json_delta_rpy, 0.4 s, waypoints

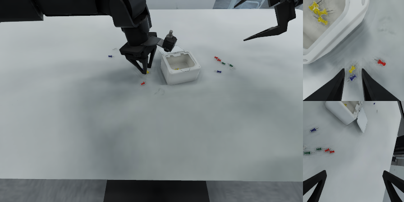R 606 -254 111, 13 74 -66, 61 47 64, 99. L 505 47 20, -10 -18 -98, -89 45 1, 30. Base. Camera 216 23 288, 51 1 -86, 1 -100 -1

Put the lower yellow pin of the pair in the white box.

{"right": {"position": {"x": 0.0, "y": 0.3, "z": -0.1}, "rotation": {"roll": 0.0, "pitch": 0.0, "yaw": 0.1}, "grip": 1.00}, "left": {"position": {"x": 1.0, "y": -1.5, "z": -7.7}, "rotation": {"roll": -0.1, "pitch": -0.2, "yaw": 0.5}}}
